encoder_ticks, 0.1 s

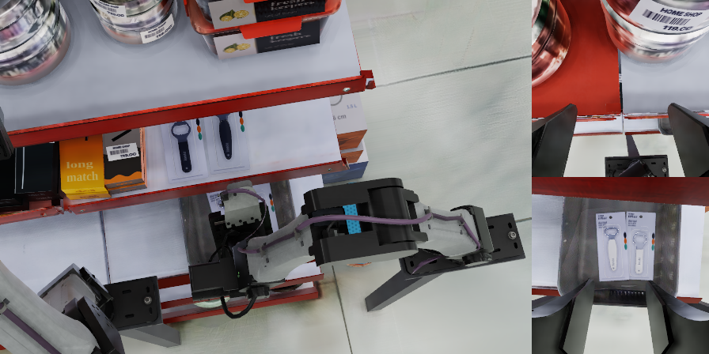R joints 89 129 66 -23 52 84, 118 50 240, 79 3 -61, 4 -100 1, 49. L joints 32 65 115 -87 28 20, 187 349 733, 85 -1 -53, -3 -100 -2, 87. Camera -152 52 1430, 28 -5 -96, -18 -98 0
3063,3517,2802,1782,2642,3007,49,2415,2782,3357,1052,2362,2280,87

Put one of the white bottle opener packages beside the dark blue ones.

3081,3585,2810,1835,2675,3020,49,2415,2782,3357,1052,2362,2280,87
